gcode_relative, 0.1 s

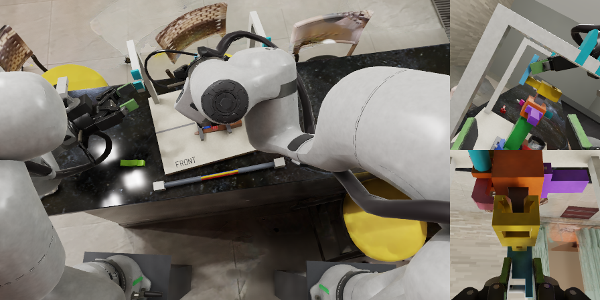R 520 89 255, 67 21 -71, -29 96 0, 22. L 458 254 212, 48 -86 15, -78 -34 52, 86. Camera 75 5 917, 32 2 -95, 4 -100 -1

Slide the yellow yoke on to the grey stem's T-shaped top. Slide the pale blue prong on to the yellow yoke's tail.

T1 G91 G1 X-1.2 Y0.1 Z0.0 A-0.1 B1.0 C0.0 S0.2
T2 G91 G1 X0.0 Y0.0 Z0.0 A0.0 B0.0 C0.0 S85.6
